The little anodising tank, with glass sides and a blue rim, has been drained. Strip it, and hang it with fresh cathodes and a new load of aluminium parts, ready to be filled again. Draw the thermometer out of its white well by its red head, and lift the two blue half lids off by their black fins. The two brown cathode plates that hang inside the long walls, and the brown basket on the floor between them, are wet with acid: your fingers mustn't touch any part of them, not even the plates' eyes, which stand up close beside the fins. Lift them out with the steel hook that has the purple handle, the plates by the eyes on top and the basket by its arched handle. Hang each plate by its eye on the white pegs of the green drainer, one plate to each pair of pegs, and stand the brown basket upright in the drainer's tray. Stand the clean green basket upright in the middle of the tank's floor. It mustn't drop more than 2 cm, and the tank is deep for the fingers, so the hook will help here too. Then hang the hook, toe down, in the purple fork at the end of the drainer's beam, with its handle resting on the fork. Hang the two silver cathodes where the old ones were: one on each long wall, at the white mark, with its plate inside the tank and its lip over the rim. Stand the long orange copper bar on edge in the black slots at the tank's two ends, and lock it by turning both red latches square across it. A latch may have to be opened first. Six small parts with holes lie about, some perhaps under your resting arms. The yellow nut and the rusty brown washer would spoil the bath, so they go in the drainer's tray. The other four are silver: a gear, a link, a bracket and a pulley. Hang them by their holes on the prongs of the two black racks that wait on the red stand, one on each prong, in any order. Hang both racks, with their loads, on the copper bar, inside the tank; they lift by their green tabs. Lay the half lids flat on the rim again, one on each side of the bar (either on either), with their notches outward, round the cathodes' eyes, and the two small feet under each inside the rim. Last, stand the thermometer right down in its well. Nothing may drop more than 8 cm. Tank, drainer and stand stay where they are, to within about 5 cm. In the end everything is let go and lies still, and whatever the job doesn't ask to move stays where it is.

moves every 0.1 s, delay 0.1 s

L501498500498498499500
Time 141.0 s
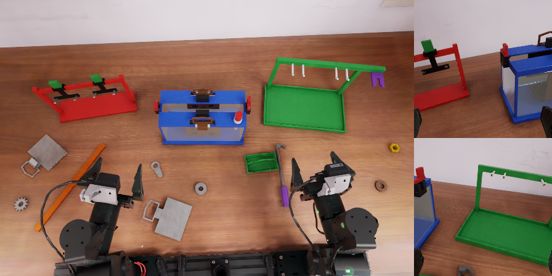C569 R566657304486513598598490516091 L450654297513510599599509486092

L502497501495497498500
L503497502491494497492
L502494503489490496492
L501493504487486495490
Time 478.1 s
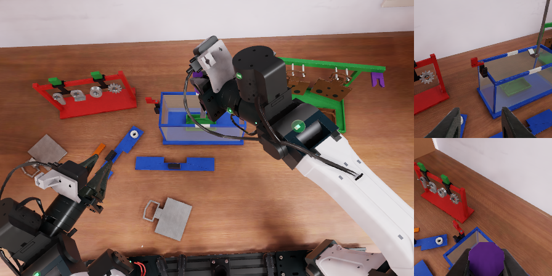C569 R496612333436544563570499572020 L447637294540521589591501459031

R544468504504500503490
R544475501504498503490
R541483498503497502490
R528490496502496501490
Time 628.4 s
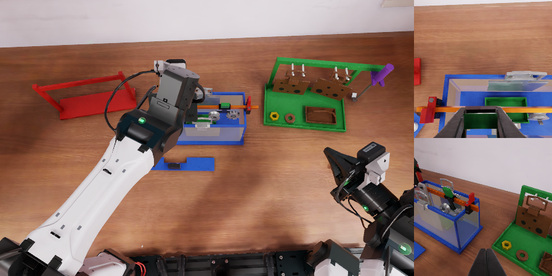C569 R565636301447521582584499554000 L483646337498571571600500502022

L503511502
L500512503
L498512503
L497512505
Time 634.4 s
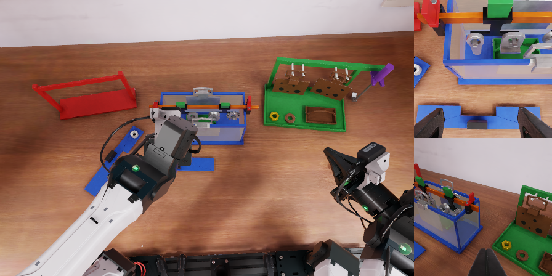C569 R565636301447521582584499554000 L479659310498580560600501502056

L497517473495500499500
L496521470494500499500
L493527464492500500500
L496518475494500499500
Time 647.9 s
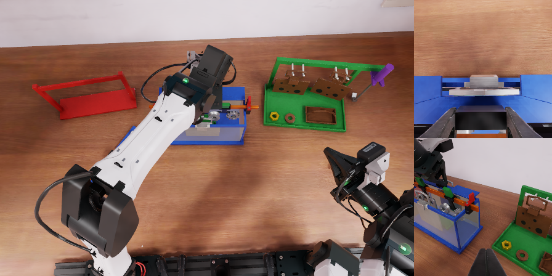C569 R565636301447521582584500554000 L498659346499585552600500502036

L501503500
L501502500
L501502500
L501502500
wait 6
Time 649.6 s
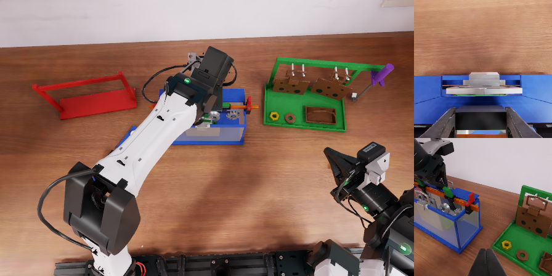C569 R565636301447521582584500554000 L498662346498587550600501502036

L503504499499501500490
L502506498498501501490
L501504499
L500502499500501501490
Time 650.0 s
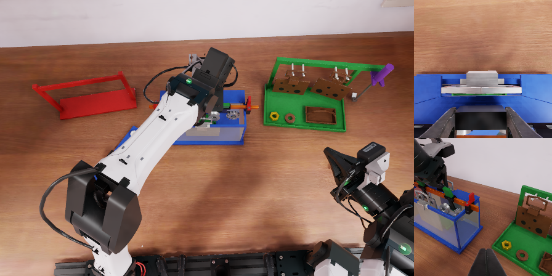C569 R565636301447521582584500554000 L498662346498587550600501502036

L500502499
L500502499
L500502499
L500502499
L500502499
L500502499
L500502499
L500502499
L500502499
L500503499
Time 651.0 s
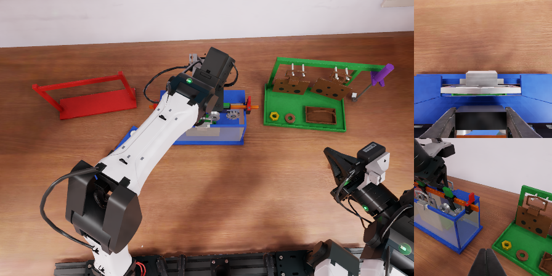C569 R565636301447521582584500554000 L498662346499587550600501501036

L499502499
L499502498
L499502498
L498502498499500501514
L499502498499500501512
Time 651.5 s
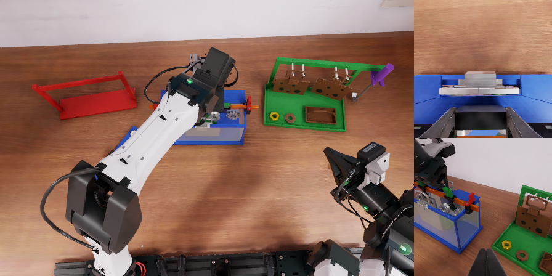C569 R565636301447521582584500554000 L499662346499586550600501501036

L499502498499500501510
L499502498
L498502499
L498502499
L499481499502499499500
L500459498506499497500
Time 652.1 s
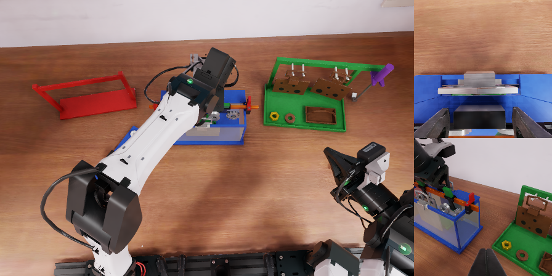C569 R565636301447521582584500554000 L498662345498587549600502501047

L500449498507499496500
L502440500509499495500
L497434494508497495500
L495432488507496495500
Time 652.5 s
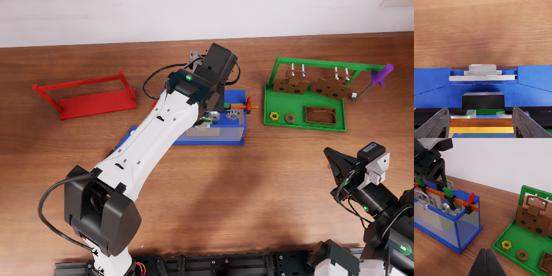C569 R565636301447521582584500554000 L498654343497587549600503500047

L484437487507491494507
L474443488507486493507
L466449488505483493500
L474459494506486494500
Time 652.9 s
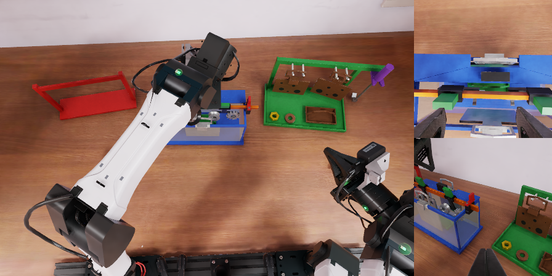C569 R565636301447521582584500554000 L493643336494588547600503507053

L469471494505484494505
L464483487502483496505
L458491481499481497500
L455498479500479496500
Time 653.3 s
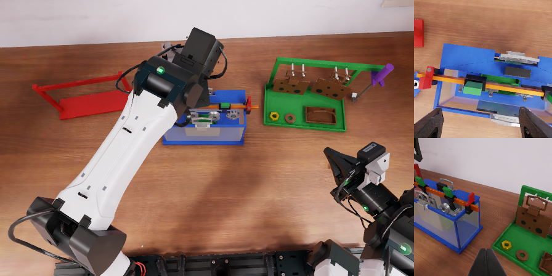C569 R565636301447521582584500554000 L484640333489588545598502521058

L455502481501478495500
L459501484502479495500
L461502486503479495500
L462506484502480496500
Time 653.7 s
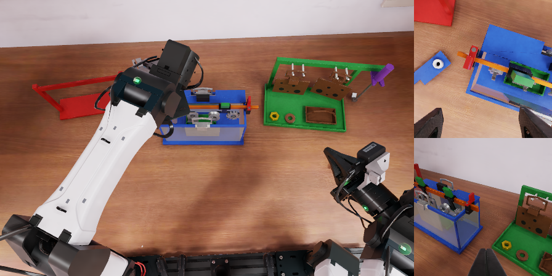C569 R565636301447521582584500554000 L472644327482590540592501539058

L461509483502480496500
L461511483502480496500
L462513482501480495500
L463514482501480495500
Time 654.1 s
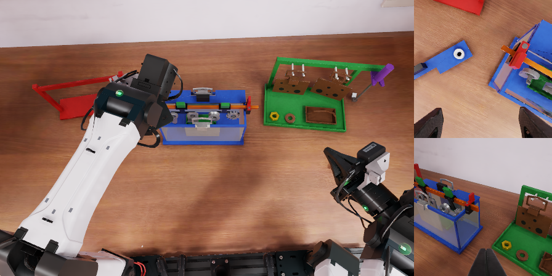C569 R565636301447521582584500554000 L461651321477591534584501555058

L465515482501480495500
L466516482501481495500
L465516482501481495500
L476508487502486495500
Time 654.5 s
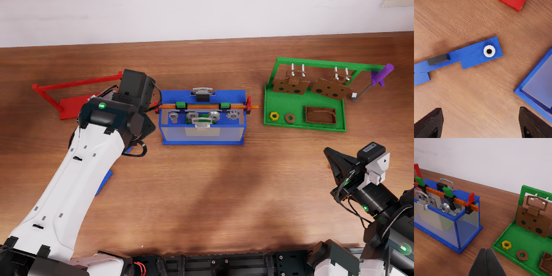C569 R565636301447521582584500554000 L449659315473592526572502569058

L477509488502486495500
L476512488502485495500
L469518484501483496500
L478511488502487496500
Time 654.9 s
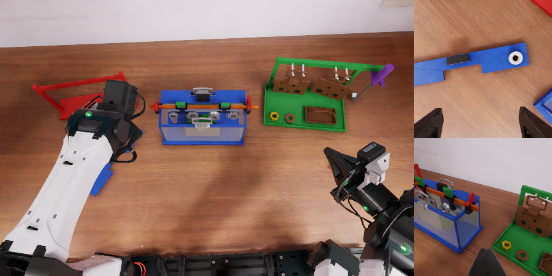C569 R565636301447521582584500554000 L441666311471593521562502578058

L482514492501491497500
L485515496501493497500
L485519494499493497500
L487519494498495497500
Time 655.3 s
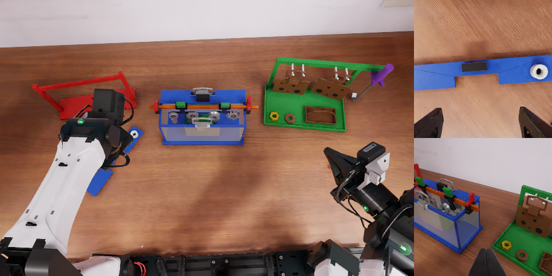C569 R565636301447521582584500554000 L435671310470594519555501583058

L490517496498496498500
L492515497498497498500
L494513498
L494512499
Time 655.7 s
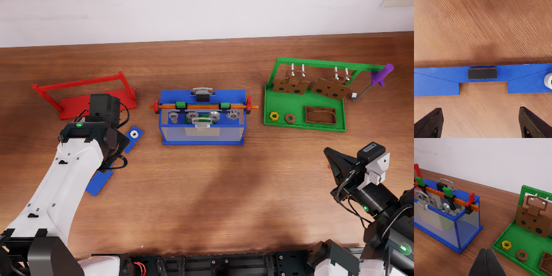C569 R565636301447521582584500554000 L433676309470594517553502585058

L495511499
L496509498
L498503500500498498500
L499498503502498498500
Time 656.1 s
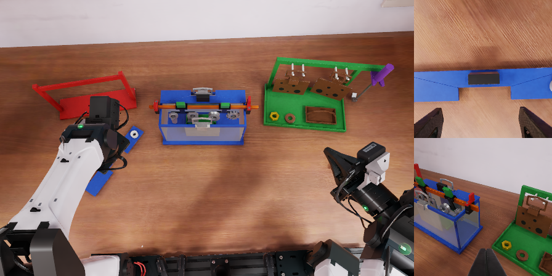C569 R565636301447521582584500554000 L432679309470594516553502585058

L499497503502498498500
L499497503502498498500
L499497503502498498500
L499497503502498498500
L499497503502498498500
L499497503502498498500
L499497503
L499497503
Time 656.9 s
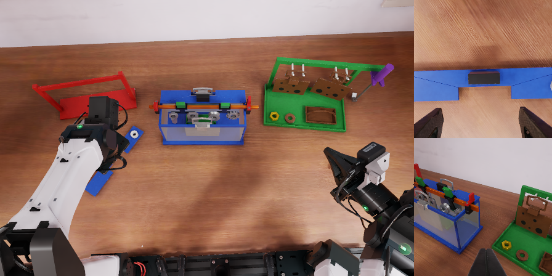C569 R565636301447521582584500554000 L432679309471594516553502585058

L499497503
L499497503
L499497503
L499497503
L499497502
L500497502
L500497502
L497509501500500500500
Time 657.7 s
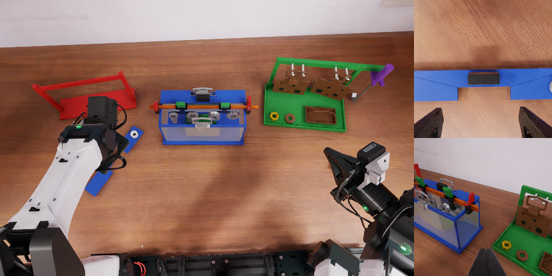C569 R565636301447521582584500554000 L432679309471594516552501585058

L494522499498501500500
L491532497496501500500
L492538491493502500500
L494534492494503500500
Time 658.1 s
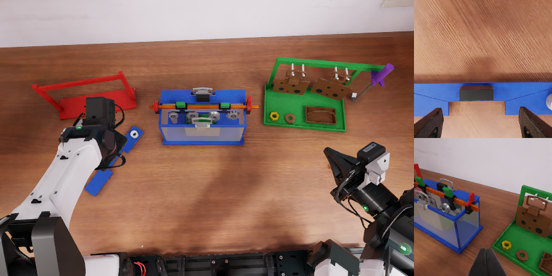C569 R565636301447521582584500554000 L429685313471594519551498586058

L496526492494503501500
L497523492494503501500
L498520492495502500500
L497519491495502500500
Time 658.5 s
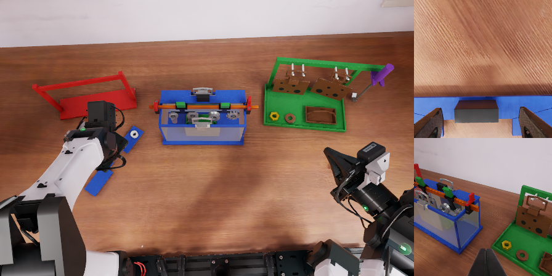C569 R565636301447521582584500554000 L428690314471594519551499586058

L498518490495502500500
L499515490495502500500
L501509492496501500500
L502504496498501500500
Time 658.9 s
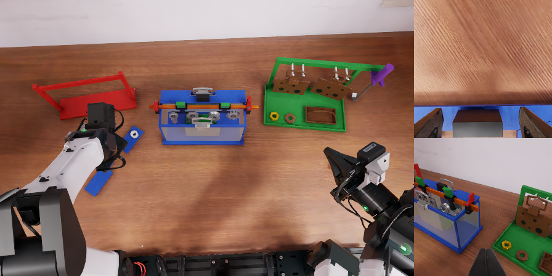C569 R565636301447521582584500554000 L427692314471594518551499586058

L502504496
L502504496
L502504496
L502504496
L502504496
L502504496
L502504496
L501504496
L501503496
L500502497
L500502498
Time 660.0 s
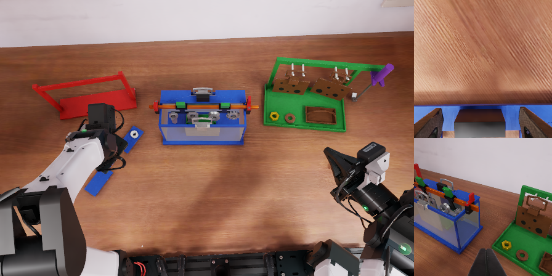C569 R565636301447521582584500554000 L427693313471594518551500586058

L500502498
L501502498
L501501498
L500501498
L500501498
L500502498
L500501498
L500501498
L500501498
L500501498499500500460
L501501498499500500460
L501501498499500500464
L500501498499500500466
